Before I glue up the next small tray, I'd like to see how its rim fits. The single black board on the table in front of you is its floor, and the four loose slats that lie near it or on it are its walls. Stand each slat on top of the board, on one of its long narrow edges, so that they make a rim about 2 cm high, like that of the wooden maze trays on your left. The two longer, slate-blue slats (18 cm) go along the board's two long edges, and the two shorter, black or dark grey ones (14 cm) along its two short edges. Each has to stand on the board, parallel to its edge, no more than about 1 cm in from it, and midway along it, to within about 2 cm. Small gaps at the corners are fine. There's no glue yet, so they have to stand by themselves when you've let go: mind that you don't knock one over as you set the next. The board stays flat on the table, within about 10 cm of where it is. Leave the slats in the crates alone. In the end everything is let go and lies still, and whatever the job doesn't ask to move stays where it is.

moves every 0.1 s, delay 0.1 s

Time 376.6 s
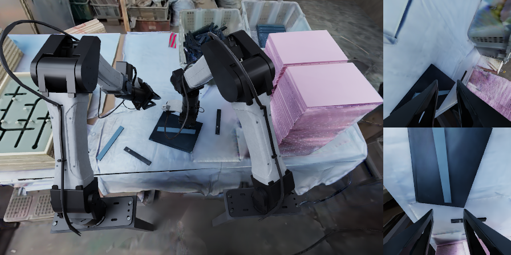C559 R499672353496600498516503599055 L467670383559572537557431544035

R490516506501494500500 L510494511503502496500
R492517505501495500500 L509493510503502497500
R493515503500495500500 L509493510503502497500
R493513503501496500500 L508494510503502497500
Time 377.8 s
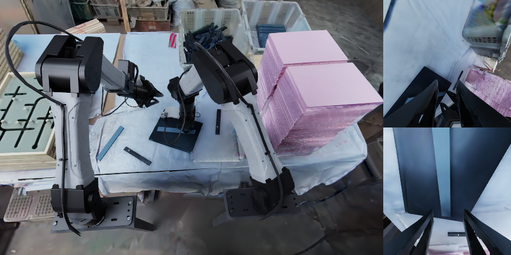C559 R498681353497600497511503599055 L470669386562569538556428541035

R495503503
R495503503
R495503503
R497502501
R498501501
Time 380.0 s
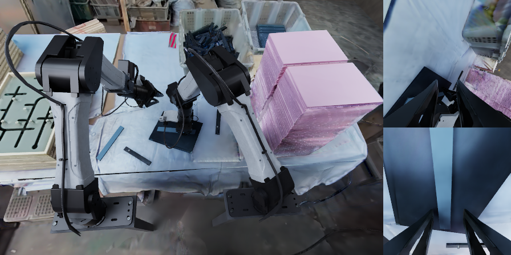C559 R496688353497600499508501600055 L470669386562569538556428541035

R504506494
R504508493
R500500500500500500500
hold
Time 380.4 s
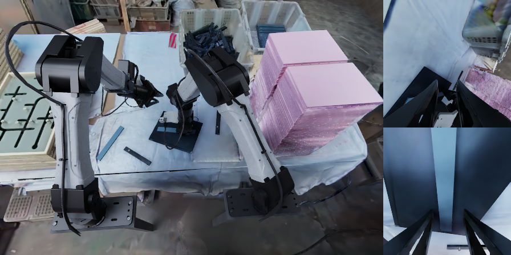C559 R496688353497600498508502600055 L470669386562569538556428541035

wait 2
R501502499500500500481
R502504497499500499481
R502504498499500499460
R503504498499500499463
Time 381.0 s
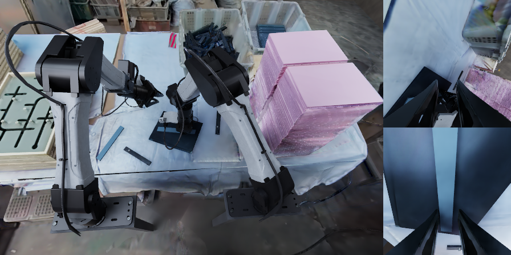C559 R496688353497600498508502600021 L470669386562569538556428541035

R503504498499501499479
R504504498499501499479
R504504498499501499479
R503498498
R503492499
R503478500
R502464502500502501490
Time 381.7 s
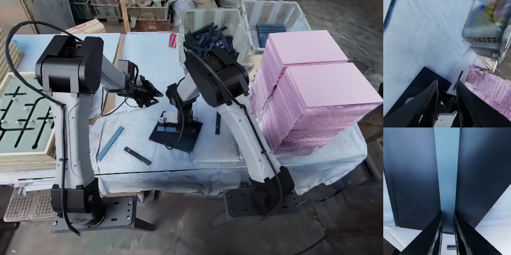C559 R496688352498600497508503600021 L470669386562569538556428541035

R501458506498506503490
R499454512497509505490
R500463515494515506490
R500471520491519509490
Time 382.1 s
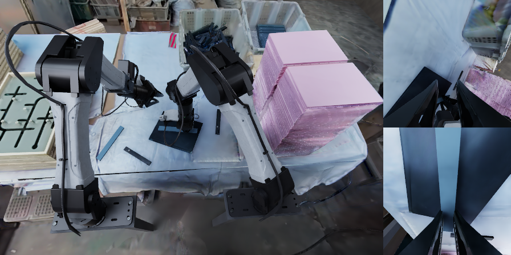C559 R498681351500599490512510599021 L470669386562569538556428541035

R500475520489522510490
R500482515487522510490
R502491507485523509490
R503494503483523509490
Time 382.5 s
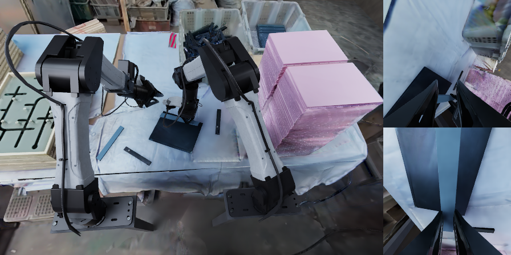C559 R499675358491598480530522593021 L470669386562569538556428541035

R502493505483523510490
R501490508485523511490
R500489509486523513490 L503500499
R500488508486523514490 L506500499
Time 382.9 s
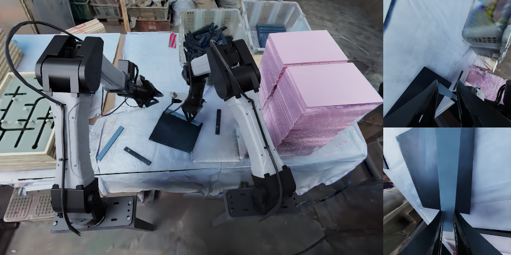C559 R502674361479593468546538580021 L470669386562569538556428540035

R500488507486522514490 L520500495
R500488507486521515490 L535501490
R497489505490517512490 L534502486497500499500
R497489505491515511490 L532502485495499499500
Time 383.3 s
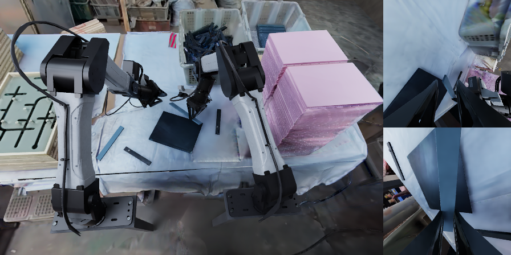C559 R504673364463586463555552565021 L478669385562568538557427537035

R496489503492513510490 L525499489497497499500
R497489504492512510490 L523497491498496499500
R499490503493511509490 L523497490497497499500
R499490504494510508490 L519495492497498499500
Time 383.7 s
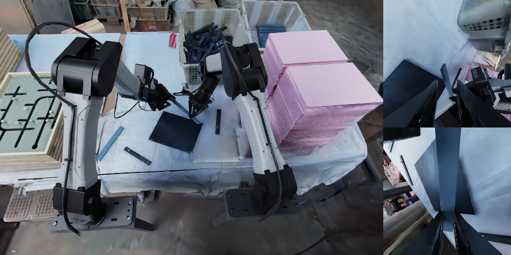C559 R504673366454581462558559557021 L486670382562569538557428539035

R499490503495509506490 L513494495
R499490503494509507490 L511493496
R500490504493510507490 L510493496
R501490505493511508490 L512493495
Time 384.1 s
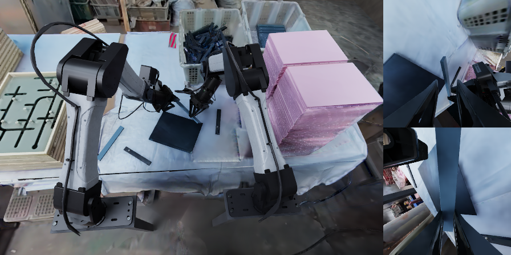C559 R505672367449577462558563551021 L489671381562569538557428540035

R502490505493511508490 L512493495
R501489504494510507490 L511493496
R500489505494510507490 L508493497
R499489505494510508490 L505493497
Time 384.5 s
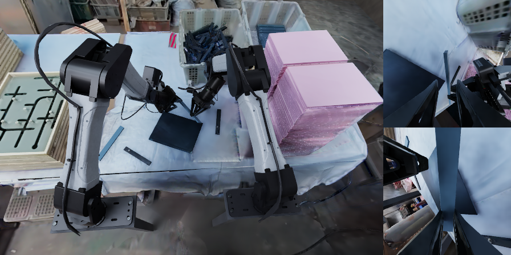C559 R506672368444574463559567544021 L491671381562569538557428540035

R499490504495509507490 L504493498
R500491502496507505490 L503493498
R500491502496505504490 L504493497
R499491501497504504490 L504493498
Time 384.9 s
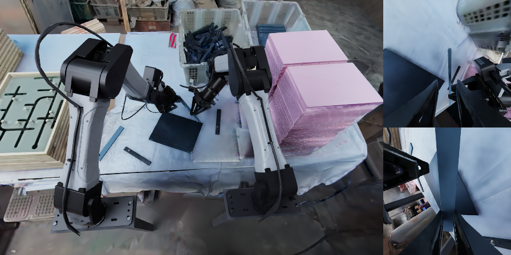C559 R506671368441572463559570541021 L491671380561570537556428541035

R500492501497504504490 L504492499
R500493502498503503490 L502490501
R500495501499502502490 L501491502
R499496501 L501494502
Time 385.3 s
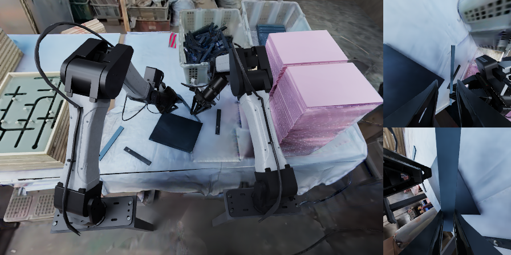C559 R506670368438569463558572537021 L492669380562569538556428541035

R499497501 L500498501
R500498501
R500498501
R500498501
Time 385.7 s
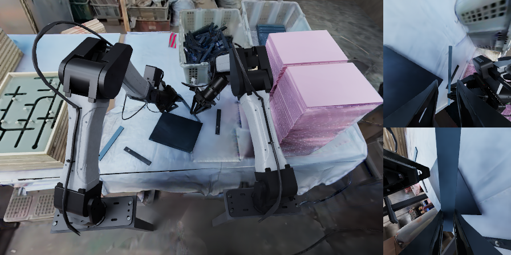C559 R506670368437569464558572537021 L492669380562569538556428541035

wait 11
L505505504
L511510507501501501500
L516514510
L519519514
L511520509499500501491
L504517505498499501491
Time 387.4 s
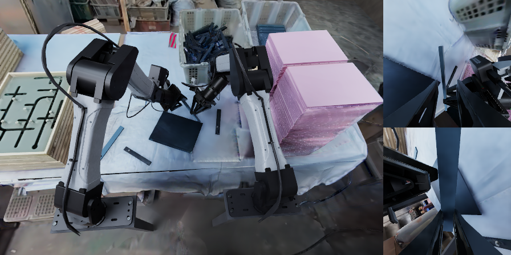C559 R506670368437569464558572537021 L497671382562569538557427538029

L501512504
L501510505
L501510504
L501511503
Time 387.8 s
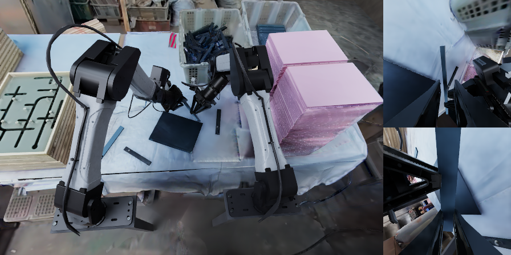C559 R506669369437569464558572538021 L497671383562569539557427538027

L500510501498499500490
L500507500499499500490
L500503500500500500495
L501500501
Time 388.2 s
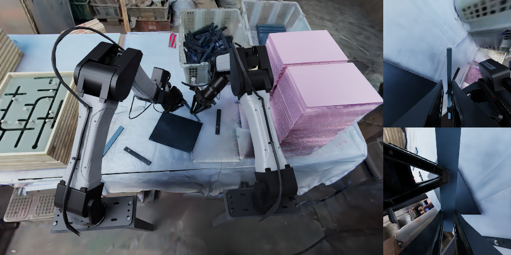C559 R506669369438569464558572538021 L497674383561569538557428540017

hold
hold
L500500500500500500483
L500500500500500500483
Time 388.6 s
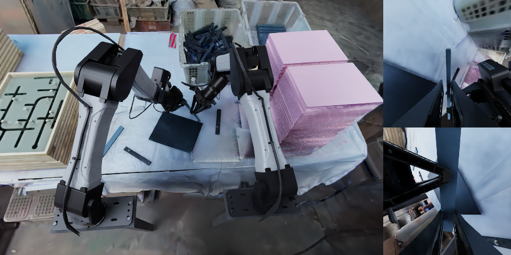C559 R506669369438569464558572538021 L498673384562569538557427539005

L499501499
L499502499
L499502499
R500500499500500500533 L499501499
R500500499500500500533 L499501499
R500500499500500500525 L499501499
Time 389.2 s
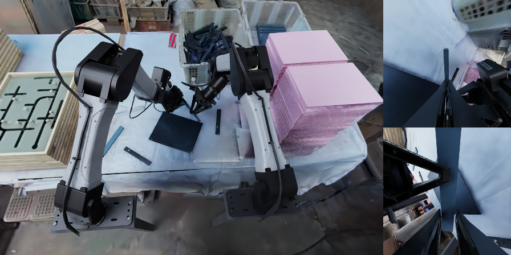C559 R506669369438569464558572538052 L497673384561569539557428539005

hold
R504496502
R508492505
R516486508500502498500 L498500495499498501496
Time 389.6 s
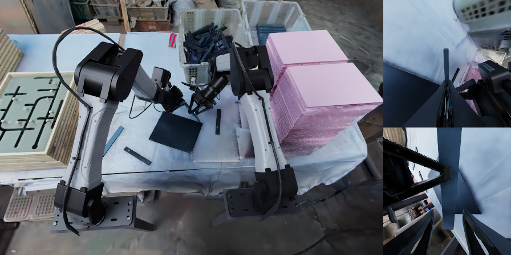C559 R506669368438569462558573536053 L497674384561569538557428539005

R522482514503505496500 L496501490497497503496
R525487513505509490500 L489503477493492507496
R525494506505512486500 L485503465490488510496
R523506497502516482500 L482496462490484512496
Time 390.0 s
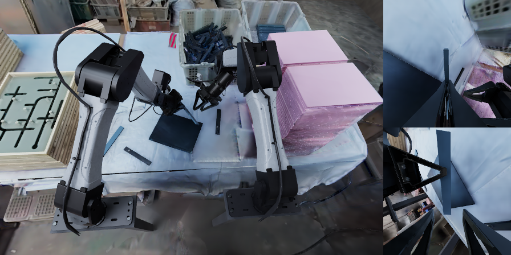C559 R513664371440574471564567538053 L494679375554577534560436549005

R523513490499518480500 L482487468492482512496
R519512490496515484500 L486483483496485508496
R520511492496516484500 L484487482495485509496
R520512495499517483500 L481491474493483511496
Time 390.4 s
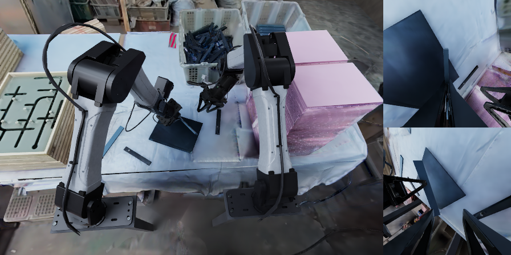C559 R518667368450584482580554528053 L489679364538587531559451564005

R517509495499514485500 L485491478495487509496
R518509494499515484500 L485490478495486508496
R519511495501516483500 L481490474493484509496
R516509494500513486500 L484490478494486507496
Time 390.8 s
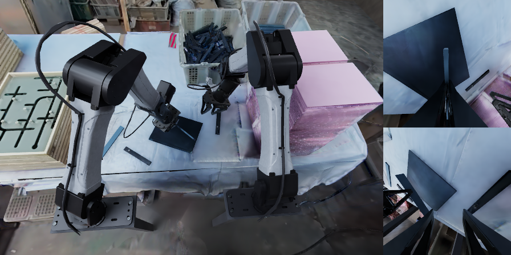C559 R523669367459590489588543520053 L484680355526593525556464575005

R518509494500515484500 L485491477494485506496
R518511495501516483500 L483492473492484507496
R514509495500513485500 L486491477493487506496
R515510494501514484500 L486492476493486506496
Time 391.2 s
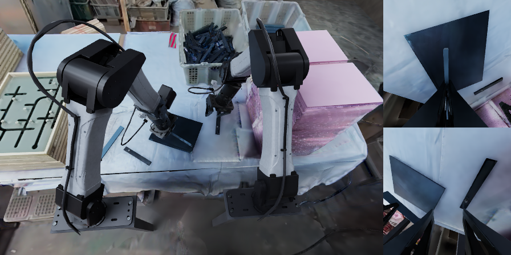C559 R528671365472596496596529507053 L478681344514598516547479586005

R516511494502515483500 L485492474492485506496
R515508494501513485500 L487492477494487505496
R515510495501514485500 L488495479495487505496
R516511497503514485500 L489497481494487505496
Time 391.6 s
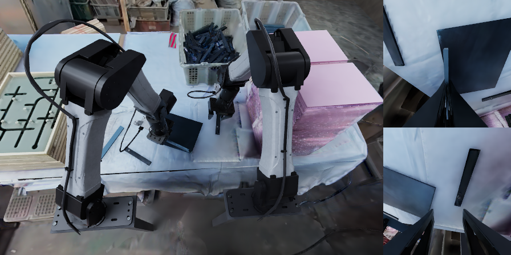C559 R532674364483599501599517496053 L474681336507600507538491592005

R514511496502512486500 L489497482495489505496
R511513496501510489500 L493501493498492504496
R508515499501507492500 L496505498499494503496
R506517498500506493500 L496508500499496502496
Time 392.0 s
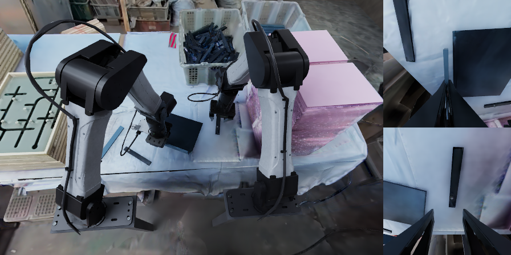C559 R534675364492600505599509489053 L473682333503600503531496595005

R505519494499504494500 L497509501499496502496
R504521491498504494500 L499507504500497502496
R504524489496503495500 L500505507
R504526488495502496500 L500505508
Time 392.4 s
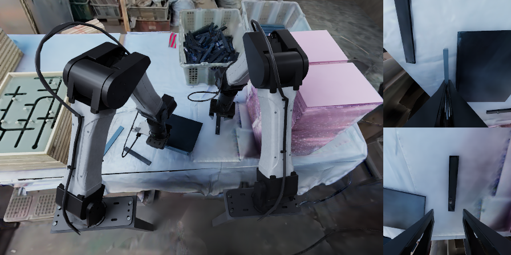C559 R534676366494599508599507487053 L473685333502600502530498595005

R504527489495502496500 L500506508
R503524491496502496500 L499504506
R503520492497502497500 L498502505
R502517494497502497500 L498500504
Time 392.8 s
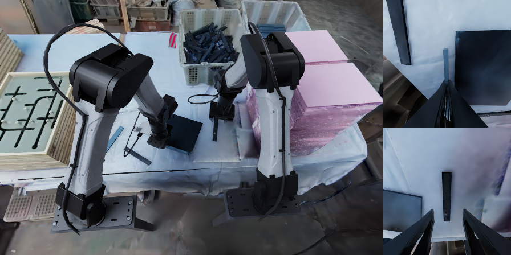C559 R535679365494600506599507487053 L473686334502600501530498595005

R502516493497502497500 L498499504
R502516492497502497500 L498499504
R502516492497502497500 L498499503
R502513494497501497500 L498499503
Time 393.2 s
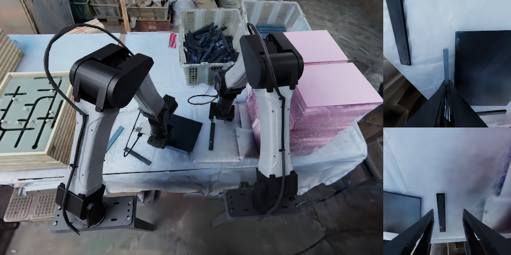C559 R535681363495600505599505486053 L473686334501600502530498595005

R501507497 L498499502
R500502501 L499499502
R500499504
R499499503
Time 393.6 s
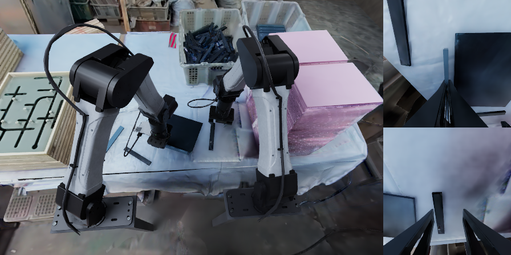C559 R535683362497600503599503485053 L472686334501600502529498596005

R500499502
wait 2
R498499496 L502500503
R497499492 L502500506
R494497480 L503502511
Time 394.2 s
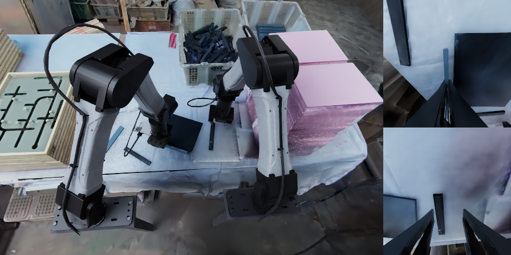C559 R534683362497600504599503486053 L473686337501600504529496596005

R492496470 L503504512499501500496
R489492463 L501507508
R487487468503501501500 L499509503
R486487471504501502500 L497509498
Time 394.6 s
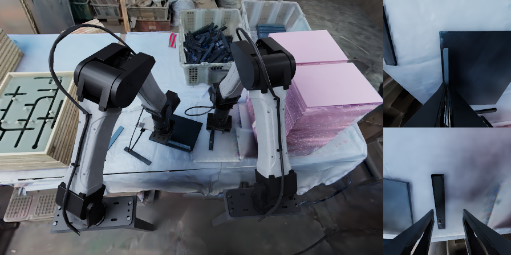C559 R531685350498600502599503487053 L475687341502600505529495596005

R489491472503502501500 L496508496
R493493479 L496506496
R494495484 L496506498
R494497489503502501500 L496506498
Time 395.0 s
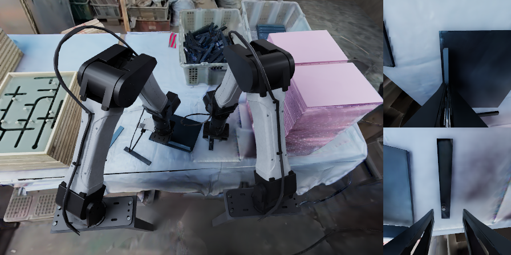C559 R528685342498600502599502487053 L475688340501600504529496596005

R496495492502501501500 L496505498
R498498495 L496505497
R500501499 L496505498
R500501499 L496504498
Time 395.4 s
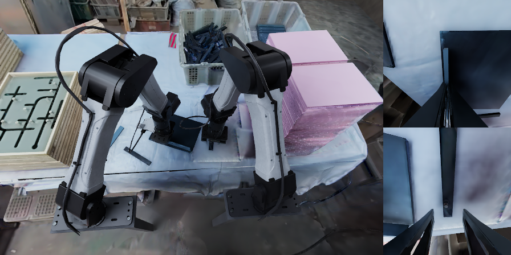C559 R527686342497600504599503486053 L475689340501600503529497596005

R501504496 L497504498
R502507495 L497503499
R502508494 L497503499
R502508495 L497503498
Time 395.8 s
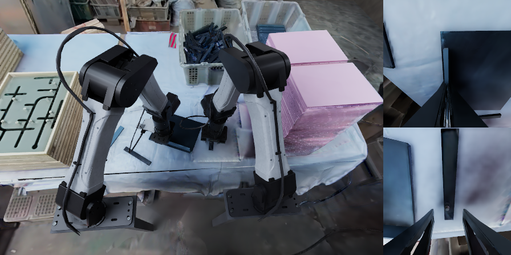C559 R527688341497600503599503486053 L474690340501600503529497596005

R501508497 L499502498
R501506497
R500504498
hold
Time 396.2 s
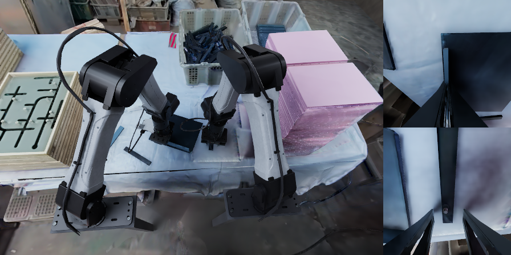C559 R527690340497600503599503486053 L474690340501600503529497596005

hold
hold
hold
hold
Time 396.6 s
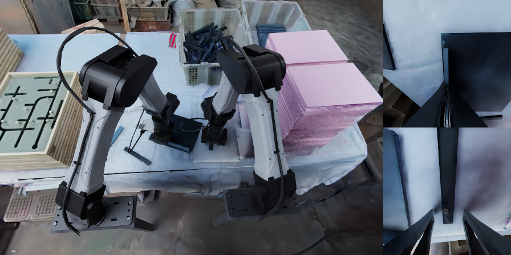C559 R527690341497600503599503486053 L474690340501600503529497596005

hold
hold
hold
R502502496499500500482 L499502498
R503504494498500500482 L498503497499500500496
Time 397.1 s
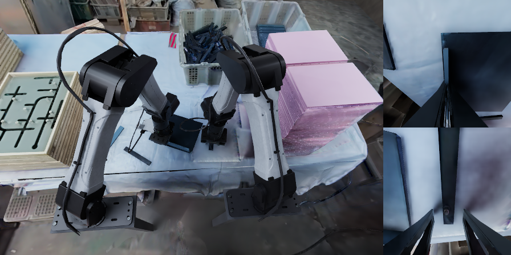C559 R527690341497600504599504486045 L474690340501600502529497596005

R503504494498500500460 L498503496499500500540
R502503494498500500464 L498503497499500501540
R502502495499500500482 L498502498499500501530
R502502495499500500482 L499499500500500500507
